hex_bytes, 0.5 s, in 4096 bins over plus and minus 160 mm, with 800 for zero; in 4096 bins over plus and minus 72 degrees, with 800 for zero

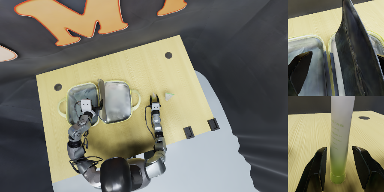R 68 1005 222, -8 9 99, 100 1 8, 35. L -295 824 159, 7 54 84, 100 -2 -8, 82. Camera 1057, 0 98 22, 100 0 0

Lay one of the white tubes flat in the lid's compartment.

8027FC8027FE7FD7FCDD07FE7FB801800800800005
